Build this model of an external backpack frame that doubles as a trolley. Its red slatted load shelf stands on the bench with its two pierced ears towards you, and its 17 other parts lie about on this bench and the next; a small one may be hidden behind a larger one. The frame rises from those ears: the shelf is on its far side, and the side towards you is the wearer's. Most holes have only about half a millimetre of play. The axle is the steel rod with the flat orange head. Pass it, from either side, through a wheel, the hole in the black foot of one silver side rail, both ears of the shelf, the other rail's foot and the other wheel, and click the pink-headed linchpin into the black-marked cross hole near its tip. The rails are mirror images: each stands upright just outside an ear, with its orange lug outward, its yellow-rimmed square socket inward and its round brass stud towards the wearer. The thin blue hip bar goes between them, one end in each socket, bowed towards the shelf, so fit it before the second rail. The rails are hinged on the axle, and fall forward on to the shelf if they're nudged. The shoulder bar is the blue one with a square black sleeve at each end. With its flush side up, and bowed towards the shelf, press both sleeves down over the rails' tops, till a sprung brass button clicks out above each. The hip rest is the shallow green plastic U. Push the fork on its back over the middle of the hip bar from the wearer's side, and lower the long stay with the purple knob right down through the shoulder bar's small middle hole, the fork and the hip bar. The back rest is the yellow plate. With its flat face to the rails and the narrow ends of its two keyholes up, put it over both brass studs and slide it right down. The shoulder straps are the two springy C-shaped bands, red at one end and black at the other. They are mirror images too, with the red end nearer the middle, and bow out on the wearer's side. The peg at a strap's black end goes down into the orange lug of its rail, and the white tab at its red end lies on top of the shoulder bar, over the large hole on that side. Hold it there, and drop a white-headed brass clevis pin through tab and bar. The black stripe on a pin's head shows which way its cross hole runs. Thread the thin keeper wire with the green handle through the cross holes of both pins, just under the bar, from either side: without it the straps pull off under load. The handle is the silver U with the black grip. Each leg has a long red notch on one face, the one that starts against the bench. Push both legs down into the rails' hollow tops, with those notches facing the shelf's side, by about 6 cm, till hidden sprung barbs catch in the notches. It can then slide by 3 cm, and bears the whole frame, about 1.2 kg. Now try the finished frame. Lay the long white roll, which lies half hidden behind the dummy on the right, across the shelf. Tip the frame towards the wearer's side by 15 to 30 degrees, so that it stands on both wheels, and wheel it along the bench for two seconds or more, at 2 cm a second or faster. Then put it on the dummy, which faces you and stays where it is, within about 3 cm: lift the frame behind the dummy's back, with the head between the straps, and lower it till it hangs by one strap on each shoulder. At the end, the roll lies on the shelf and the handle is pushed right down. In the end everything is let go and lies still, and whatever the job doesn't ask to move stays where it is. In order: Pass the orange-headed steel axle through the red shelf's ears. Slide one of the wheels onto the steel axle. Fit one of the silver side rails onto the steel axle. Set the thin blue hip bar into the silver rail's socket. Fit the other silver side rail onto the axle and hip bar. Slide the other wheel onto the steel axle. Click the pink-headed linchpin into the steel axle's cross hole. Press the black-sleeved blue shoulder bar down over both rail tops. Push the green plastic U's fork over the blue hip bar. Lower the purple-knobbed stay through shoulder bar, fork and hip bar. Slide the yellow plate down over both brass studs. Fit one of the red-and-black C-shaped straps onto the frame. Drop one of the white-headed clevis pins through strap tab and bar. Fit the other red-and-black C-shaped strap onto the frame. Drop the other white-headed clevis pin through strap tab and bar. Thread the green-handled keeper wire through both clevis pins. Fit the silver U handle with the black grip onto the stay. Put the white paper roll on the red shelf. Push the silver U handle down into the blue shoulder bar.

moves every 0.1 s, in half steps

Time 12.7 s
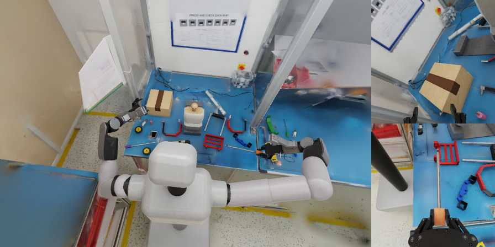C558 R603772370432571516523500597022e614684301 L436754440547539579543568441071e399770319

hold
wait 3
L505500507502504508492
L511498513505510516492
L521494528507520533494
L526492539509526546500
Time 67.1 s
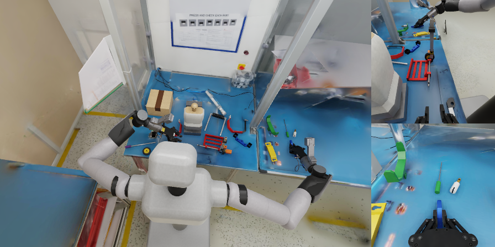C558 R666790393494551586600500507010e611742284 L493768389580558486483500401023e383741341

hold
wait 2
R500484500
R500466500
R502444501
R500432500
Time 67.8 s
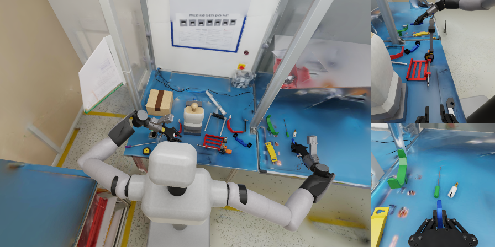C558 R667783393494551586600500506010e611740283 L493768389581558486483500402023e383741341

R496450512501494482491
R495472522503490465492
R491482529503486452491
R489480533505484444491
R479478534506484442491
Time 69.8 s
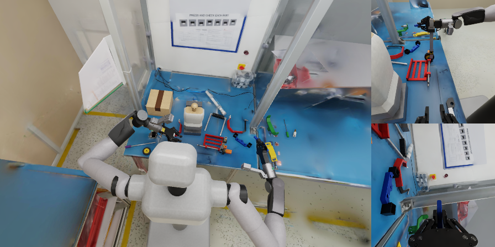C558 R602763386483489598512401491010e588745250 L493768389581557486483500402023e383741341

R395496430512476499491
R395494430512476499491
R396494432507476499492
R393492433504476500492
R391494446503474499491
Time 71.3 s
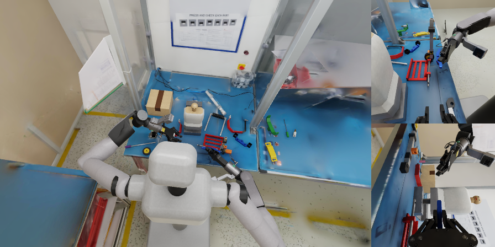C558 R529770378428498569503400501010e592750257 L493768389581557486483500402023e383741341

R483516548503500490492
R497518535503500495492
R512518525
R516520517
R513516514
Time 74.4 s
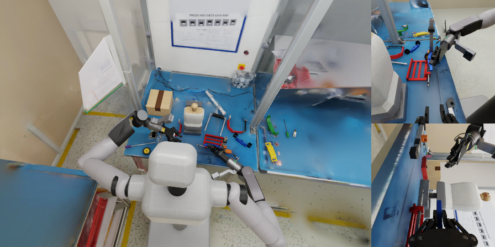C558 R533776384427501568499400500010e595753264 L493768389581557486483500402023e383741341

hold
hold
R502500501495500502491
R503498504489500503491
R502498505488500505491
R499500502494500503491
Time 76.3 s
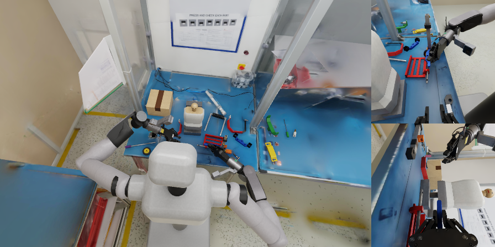C558 R534776385427503568502400507010e596752264 L492769388579560487483500401023e381740340

L437548461507494529508
L430552453505492532505
L430552453504492534500
L448538463505494525500
L467524473503496515500
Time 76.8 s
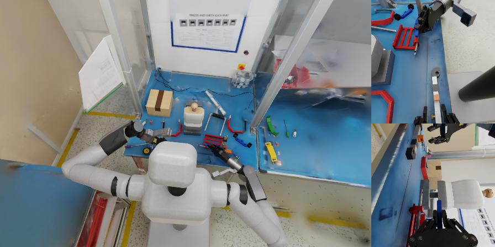C558 R534776385427503568502400507010e596752264 L475781378561579496490503401030e372731329

L483514486500498509500
L494506494
hold
hold
hold
L507510499
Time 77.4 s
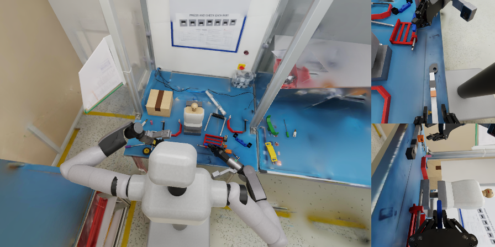C558 R534776385427503568502400507010e596752264 L474782377559581496491502400030e372730328

L513518500
L519526499
L520530497
L518528496
L515524497
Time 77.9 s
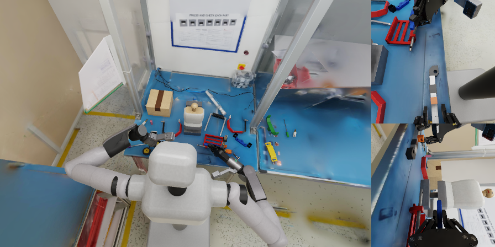C558 R534776385427503568502400507010e596752264 L478788377559581496490502401030e374734330

L513518498
L510516499
L505510498
L503504499
L500502500500500500470
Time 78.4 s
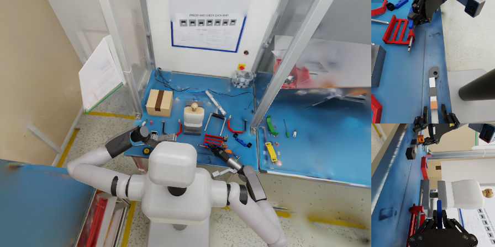C558 R534776385427503568502400507010e596752264 L480790376559581496490502400030e375736331

L500502500500500500470
L499502502500500500482
L499502502500500500487
L499502502500500500487
L500502500500500500487
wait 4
L500486500
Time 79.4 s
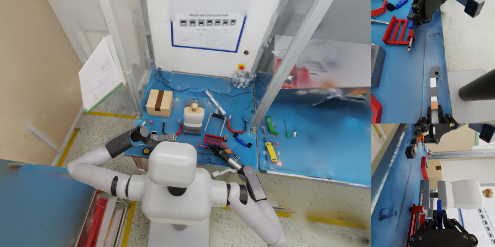C558 R534776385427503568502400507010e596752264 L480790376559581496490502401014e375736331

L500468500
L499442502
L500428504
L519444510514510499490
L539464512525520495490
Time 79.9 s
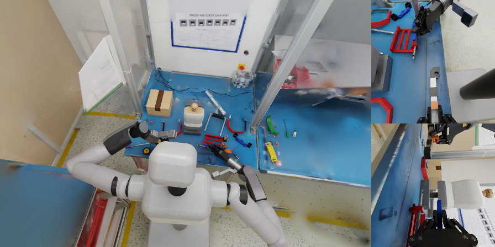C558 R533776385427503568502400507010e596752264 L482779378559581498486507401014e376734334

L561466508536532492490
L572462509545538492490
L578458508547540493490
L578456508547542493490
L575456509549542493490
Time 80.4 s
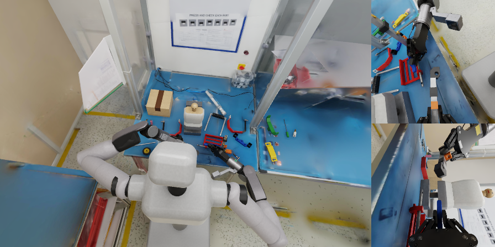C558 R533776385427503568502400507010e596752264 L500770381564576509457546422014e383737344

L573458508549540493490
L565460506549538493490
L562460504549538493490
L554462502549536493490
L550462500549536493490
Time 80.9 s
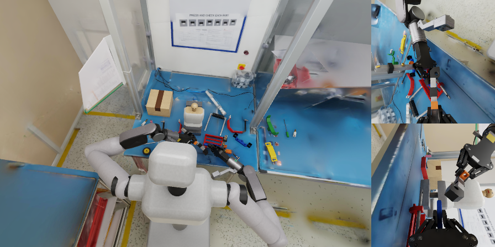C558 R533776385427503568502400507010e596752264 L515761383574565519441575469014e389737352

L540462497550536491490
L535462494550536491490
L526468494549536493490
L522468494549536493490
L514474496548536492490
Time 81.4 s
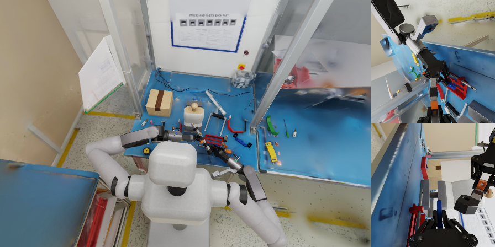C558 R533776385427503568502400507010e596752264 L523753381584551519446581521014e389736353

L508478498547538493490
L502488501545540497490
L501490503545542497490
L493496505543542500490
L488498505540542501490
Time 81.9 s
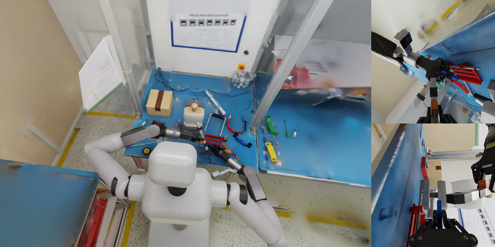C558 R533776385427503568502400507010e596752264 L523751380590543502470560574014e389733354

L478500506542542502490
L470504509543542505490
L466508513542542507490
L464512519543542509490
L467522528543538509490
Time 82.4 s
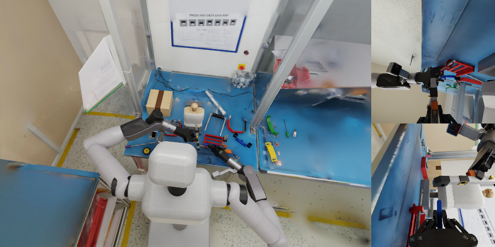C558 R533776385427503568502400507010e596752264 L515754382585551485503524597014e390728357

L470530534542538511490
L476536532535530510490
L483534532529524509490
L497532514513514505490
L512524504
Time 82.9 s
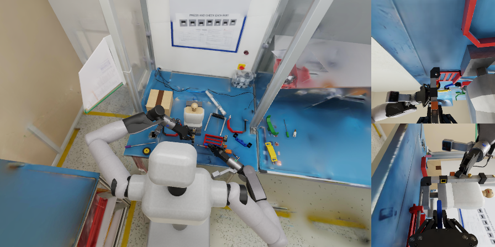C558 R533776385427503568502400507010e596752264 L511764388577561481523502597014e393723361

L514518496
L511516497
L507506499
hold
L502496501
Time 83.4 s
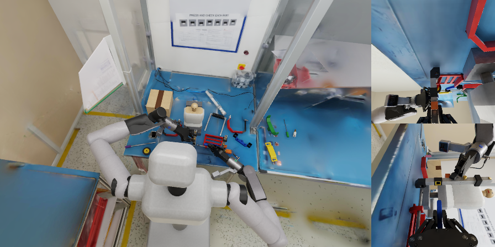C558 R533776385427503568502400507010e596752264 L513767388577561480523502597014e395724362

L502496501
L502496501
L502496501
L502496501
hold
hold
L509498500500498500490
L516498500498498504490
L511500497
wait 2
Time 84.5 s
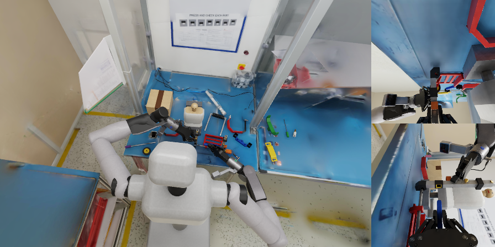C558 R533776385427503568502400507010e596752264 L515766388576562481522503597014e396724363

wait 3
L508500498
L519500494
L527500492
L529500493
L519500494
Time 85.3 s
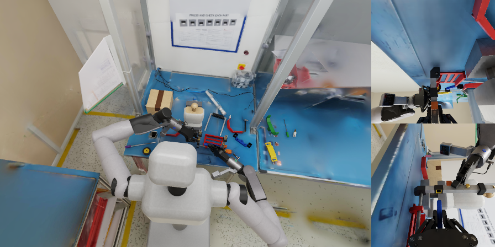C558 R533776385427503568502400507010e596752264 L519767387576562481522503597014e399724365

L516498495
L515498497
L518500496
L515500497
L515500497
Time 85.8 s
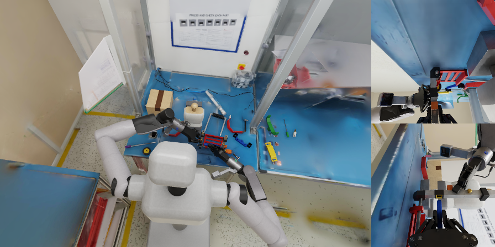C558 R533776385427503568502400507010e596752264 L523767386576562480522503597014e402724367

L515500497
L511500497
L505500498
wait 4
L503500499
hold
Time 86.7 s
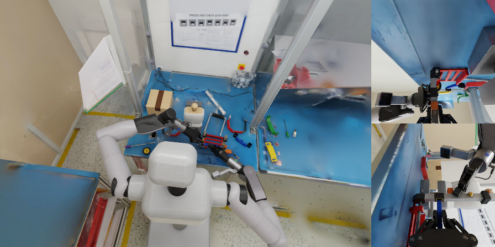C558 R533776385427503568502400507010e596752264 L525767386576562480522503597014e403725367

hold
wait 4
L505500498
L511500497
L509498496
L511500497
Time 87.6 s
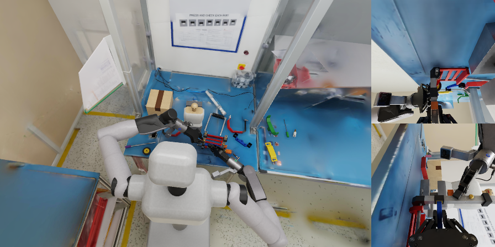C558 R533776385427503568502400507010e596752264 L526767385576562481522503597014e404725368

L514498496
L511498497
L504498497
hold
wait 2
R500500500500500500514
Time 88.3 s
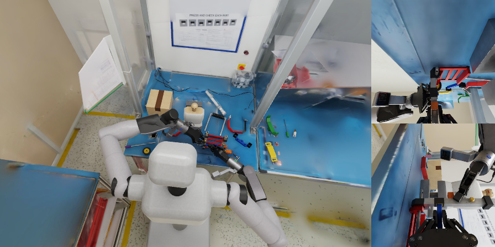C558 R533776385427503568502400507010e596752264 L528767385576562481522503597014e405725369

R500500500500500500510
R500500500500500500508
hold
hold
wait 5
R509500491
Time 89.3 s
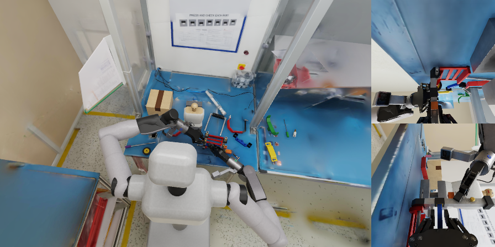C558 R534776384427503568502400507019e596751264 L528767385576562480522503597014e405725369

R518498483
R534498471
R541498463
R536502467
R530504473
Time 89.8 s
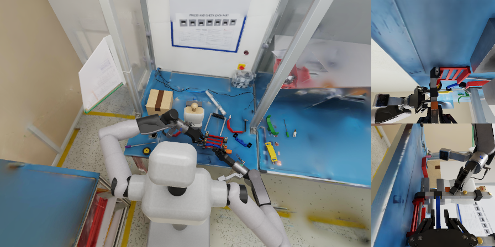C558 R541775377427503568502400506019e596746258 L528767385576562480522503597014e405725369

R517502484
R509502496
hold
hold
L499502497505500498490
L497502494511500497490
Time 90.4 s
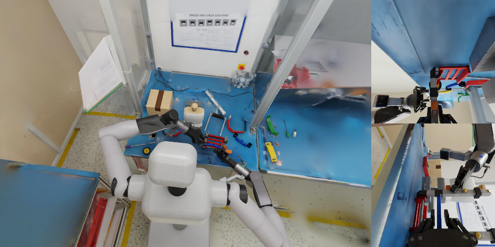C558 R542775376427503568502400507019e596745257 L528766385576562482522500597014e405725368

L497502494506500497490
L497502496
hold
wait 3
L500502500500500500514
L500500500500500500510
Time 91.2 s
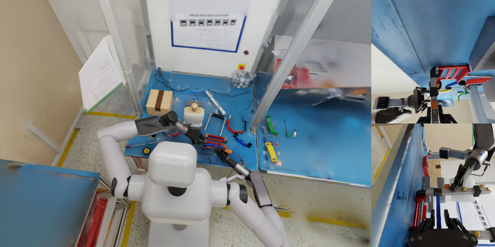C558 R543775376427503568502400507019e596745257 L528767384577561483522498597019e403725367

L500500500500500500508
hold
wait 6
L492494502
L482488504
L471478507
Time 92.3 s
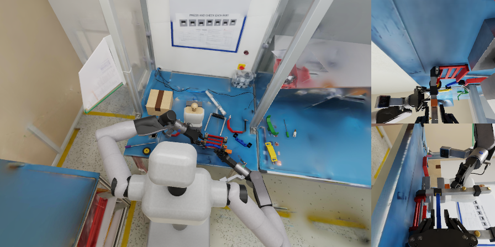C558 R543775376427503568502400507019e596745257 L526766384577561483522499597023e402725367

L466472509
L470474509
L477478506
L487486502
L495494502
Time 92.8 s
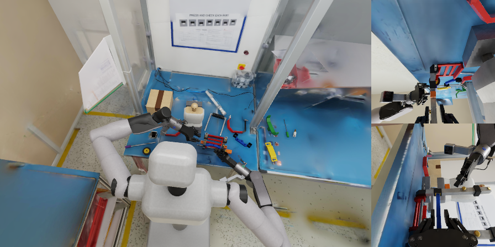C558 R543775376427503568502400507019e596745257 L520761386577561484522498598023e398721365

hold
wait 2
L496502500e498496499
L477512508501502503500e489486494
L452526517503504506500e477474488
L425538530507504508500e466462479
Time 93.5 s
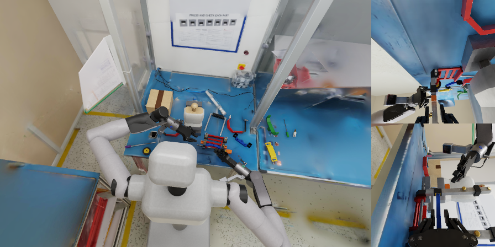C558 R543775376427503568502400507019e596745257 L513763387576563482525497597023e394717362

L397546535506504510500e457454470
L371548537505504512500e451450460
L350546533505504512500e449450452
L335544524505504512500e447452442
L325540512504504509500e448458436
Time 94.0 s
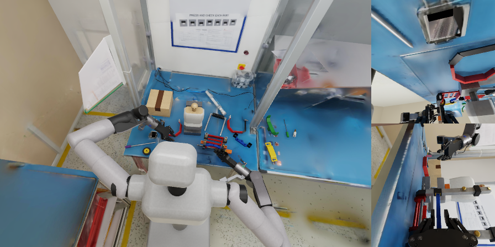C558 R543775376427503568502400507019e596745257 L479774393569569480532495595023e382706351

L326534497501504507500e452468433
L333532480499504506500e457476432
L349528468500506504500e463484434
L371524462499506502500e469492440
L397520463498504499500e477498451
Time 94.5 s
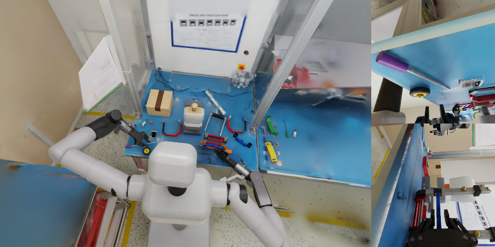C558 R543775376427503568502400507019e596745257 L444781386566571475539497592023e373702337

L426518469e484500462
L456512481500500500500e490502476
L481504494e496502491
L493500501
L497500501
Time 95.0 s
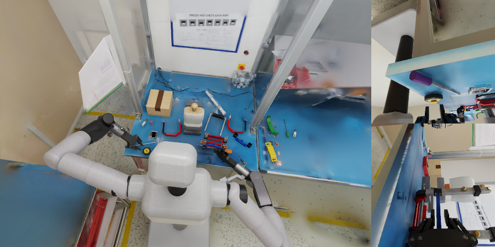C558 R543775376427503568502400507019e596745257 L434783382566570474540497592023e371702331

hold
hold
L499502502500500500540
L499502502500500500540
L500502500500500500532
L500500500500500500513
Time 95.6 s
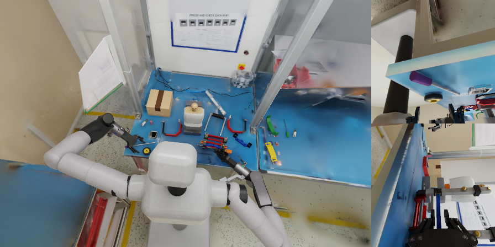C558 R543775376427503568502400507019e596745257 L434783382566570474539497592065e371702331

hold
hold
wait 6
L506508497
L515516494
L520524488
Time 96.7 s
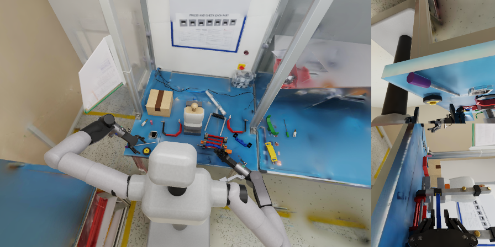C558 R543775376427503568502400507019e596745257 L436785382567570475539496592067e371702332

L523528487e499520502
L521526486e497524501
L520522488
L514518491
L510512494
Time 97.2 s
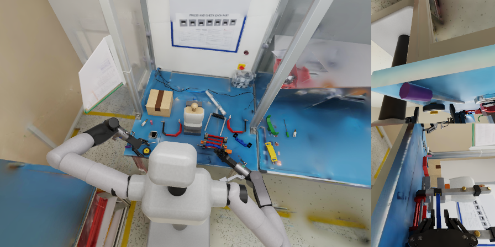C558 R543775376427503568502400507019e596745257 L440790380567570475539496592067e371705333

L506508497
L502504496
L499502497498500499460
L499502497500500500460
L499502497500500500460
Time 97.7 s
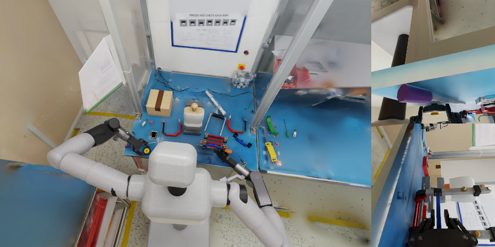C558 R543775376427503568502400507019e596745257 L441791379567570474539496592049e371705333

L499502497500500500460
L498502499499500502460
L500502500499500502460
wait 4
R491502495495494497500
R483506489489486494500
